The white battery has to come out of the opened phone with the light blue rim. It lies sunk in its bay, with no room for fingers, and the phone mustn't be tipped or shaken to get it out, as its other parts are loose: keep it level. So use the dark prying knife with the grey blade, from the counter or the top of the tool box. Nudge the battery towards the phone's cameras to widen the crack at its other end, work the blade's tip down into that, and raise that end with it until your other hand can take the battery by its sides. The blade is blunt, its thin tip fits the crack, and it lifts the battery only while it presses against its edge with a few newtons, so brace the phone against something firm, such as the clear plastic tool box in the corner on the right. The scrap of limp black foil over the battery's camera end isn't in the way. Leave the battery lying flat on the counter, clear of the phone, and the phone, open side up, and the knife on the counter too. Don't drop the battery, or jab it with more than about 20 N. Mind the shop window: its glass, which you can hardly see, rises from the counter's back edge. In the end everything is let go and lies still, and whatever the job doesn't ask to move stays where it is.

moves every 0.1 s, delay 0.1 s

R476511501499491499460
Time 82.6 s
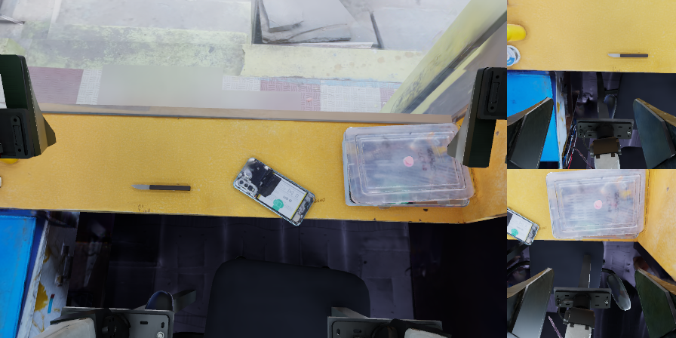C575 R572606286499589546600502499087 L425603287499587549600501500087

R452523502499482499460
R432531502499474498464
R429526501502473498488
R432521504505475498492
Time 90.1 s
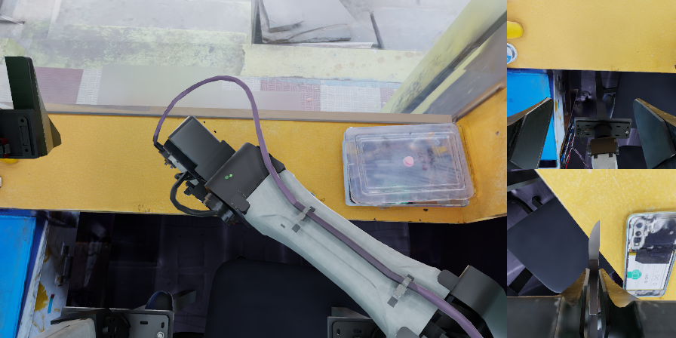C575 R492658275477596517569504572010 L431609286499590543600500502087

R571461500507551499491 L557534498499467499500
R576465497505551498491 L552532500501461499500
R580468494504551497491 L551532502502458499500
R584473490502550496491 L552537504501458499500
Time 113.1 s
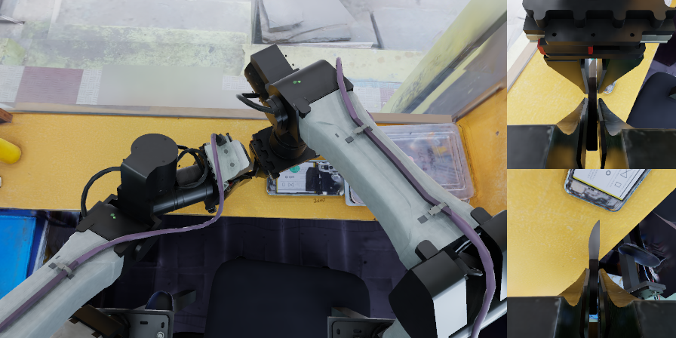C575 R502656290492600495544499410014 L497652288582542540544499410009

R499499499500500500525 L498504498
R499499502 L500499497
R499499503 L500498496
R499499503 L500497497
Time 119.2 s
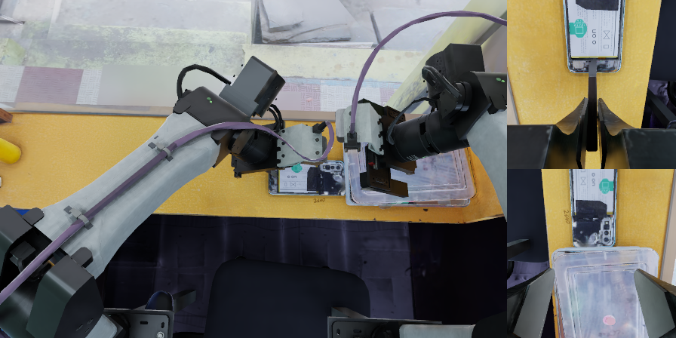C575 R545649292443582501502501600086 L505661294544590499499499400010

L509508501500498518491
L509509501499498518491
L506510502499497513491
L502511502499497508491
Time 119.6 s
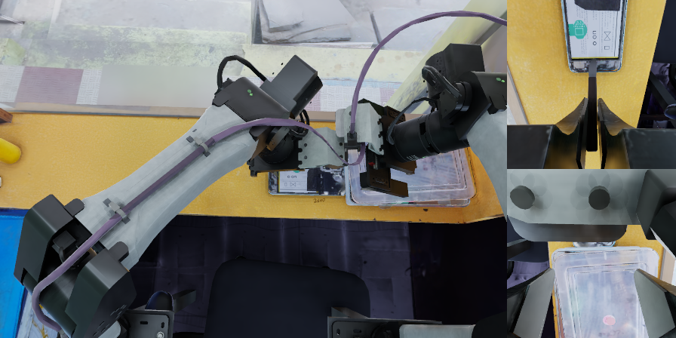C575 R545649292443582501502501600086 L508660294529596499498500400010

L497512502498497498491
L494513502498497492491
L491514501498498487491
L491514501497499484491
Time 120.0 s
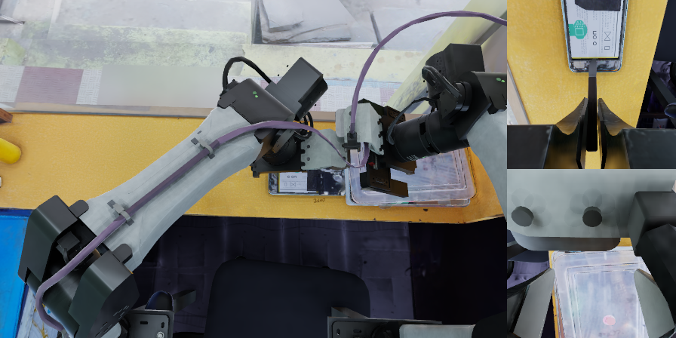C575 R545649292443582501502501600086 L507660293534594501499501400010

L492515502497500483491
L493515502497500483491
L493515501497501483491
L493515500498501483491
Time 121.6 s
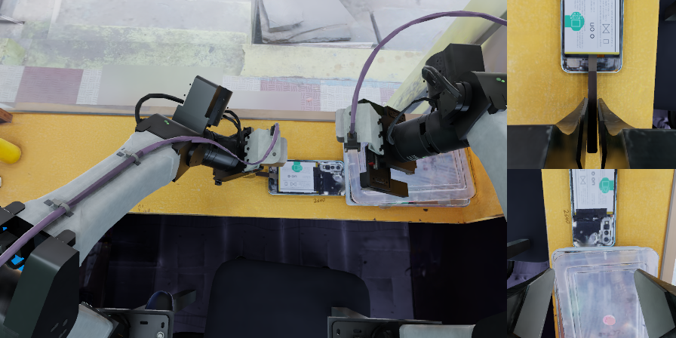C575 R545649292443582501502501600086 L500669293571571498500496400010

L502491502502500496491
L502490503502500496491
L502491504502500497491
L503492504502500497491
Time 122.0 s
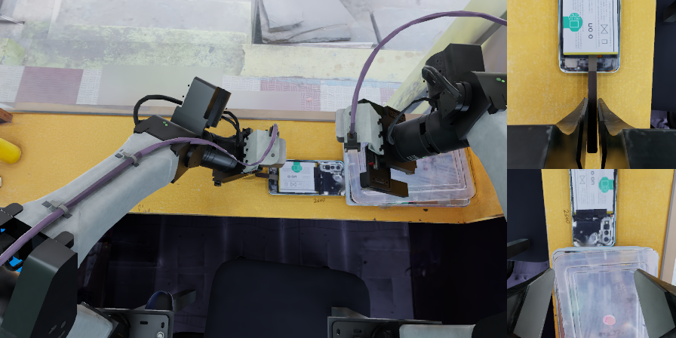C575 R545649292443582501502501600086 L500668292572569497500496400010

L502494504
L502497503
L501498503
L501498502
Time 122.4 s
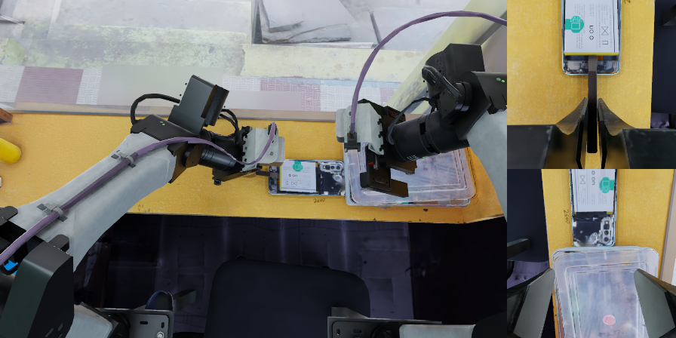C575 R545649292443582501502501600086 L500667293573568498500497400010

L501499502
L501499502
L501499502
L500499502
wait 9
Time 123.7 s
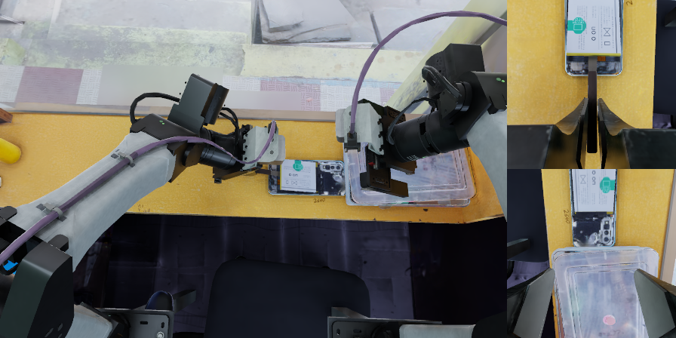C575 R545649292443582501502501600086 L500667293574568499500498400010

hold
L499503499499500495491
L499506499499500490491
L498509499499500485491
L498513494498501483491
R486506501500500501500 L501512493498502482491
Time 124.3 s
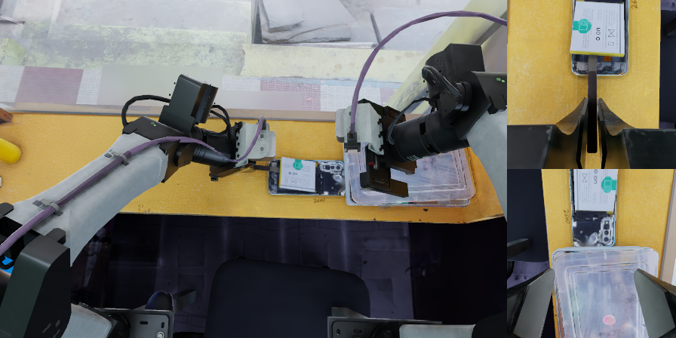C575 R545649292443582501502501600086 L499668295580559500501499400010

R472512501500499502500 L504510493498502482491
R467515502 L505510493498502485491
R460516503501499503500 L504513493497502485491
R459516507502500503500 L503516492496502485491
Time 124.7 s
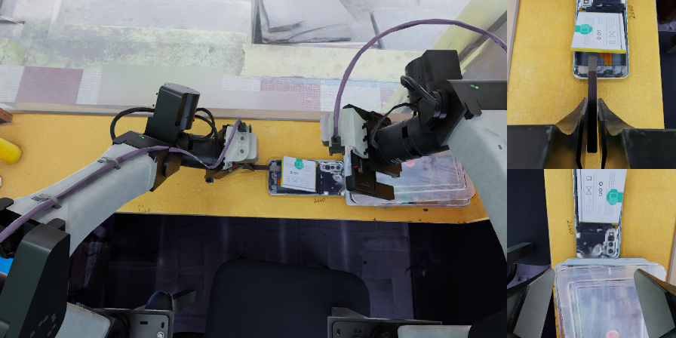C575 R538654291443582498501503600086 L499667295589546502501502400010

R465514507503501503500 L502518491495501487491
R466515508503501504500 L502515491495501491491
R470516508503501504500 L503511491496502495491
R471515508502501503500 L502510492496502497491
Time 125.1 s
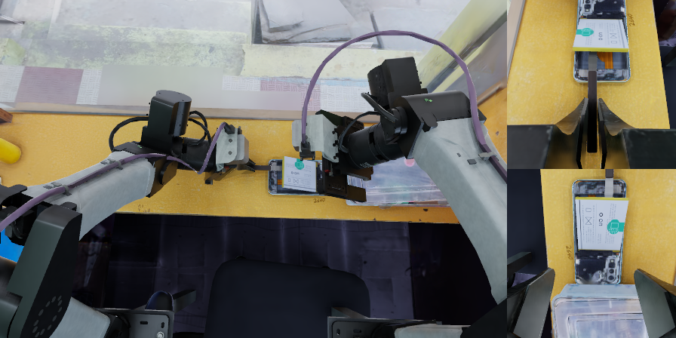C575 R529659291443582499501503600086 L500668296593536502501502400010

R476511507502500503500 L500512490495501499491
R479510507502500503500 L499514490494501500491
R483509505502500503500 L499514490494500501491
R483510503502500502500 L499511492495500501491
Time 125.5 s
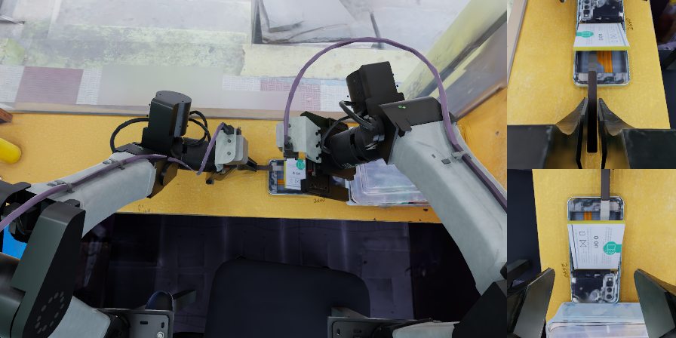C575 R524662293442581499502502600086 L500670295594535500500500400010

R484509502 L499505495
R485508503 L500501498
R486508504
R487509503
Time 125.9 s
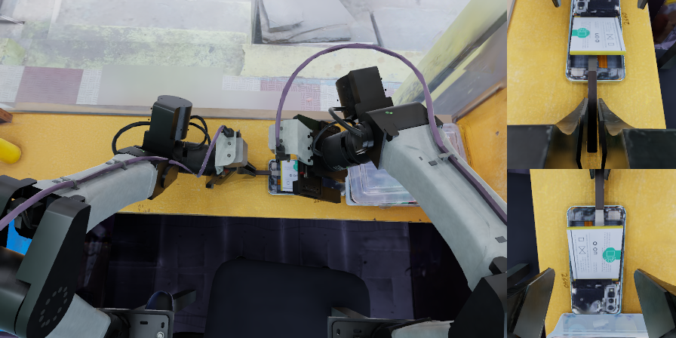C575 R521665292442581499502503600086 L500671294593536500500497400010

R487508502
R489506502
R492504502
R493502502
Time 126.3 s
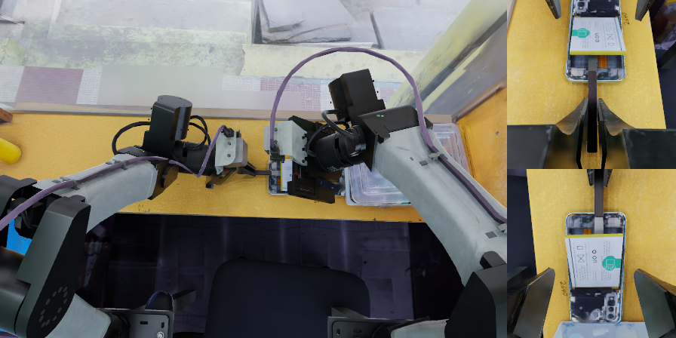C575 R520666292441581499502502600086 L500671294593536500500497400010

R494502501
R494502501
R494502501
R495502501
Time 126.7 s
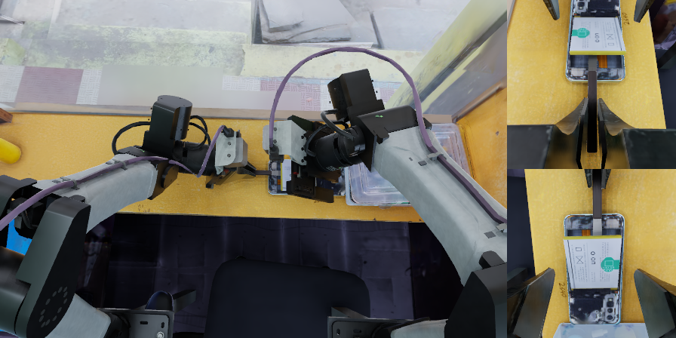C575 R519666293441581500502502600086 L500671294593535500500497400010

R497502501
hold
hold
hold
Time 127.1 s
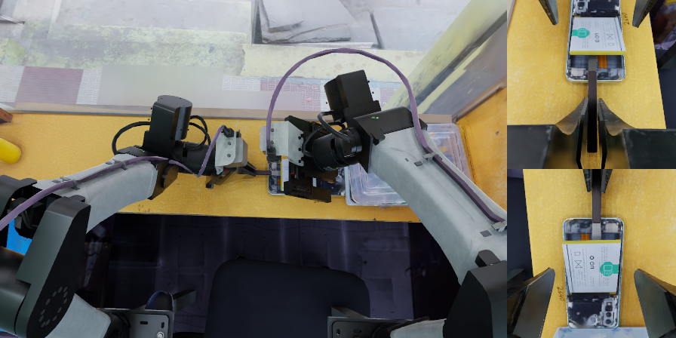C575 R518667293441581500502501600086 L500671294593535500500497400010

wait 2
R497504498500499501500
R494507498
R494507499500498500500
R494507501
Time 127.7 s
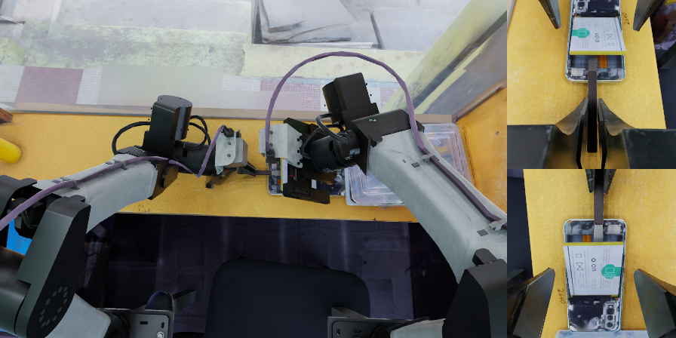C575 R517669292441581499500502600086 L500671294593535500500497400010

R495506502
R495505502
R496506502
R497508502
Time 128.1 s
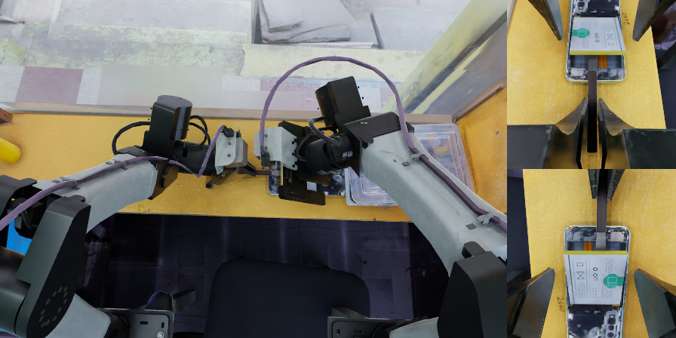C575 R516671292441581498499502600086 L500671294593535500500497400010

R498507502
R499504502
R499501502
R500499502501500500470
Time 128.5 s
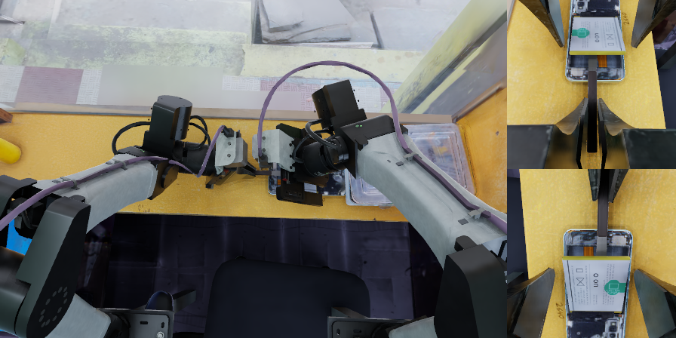C575 R515673292441580498500502600086 L500672294593536499500497400010

R500499502500500500470
R500500501500500500481
R500499501500499500493
R501499501500500500493
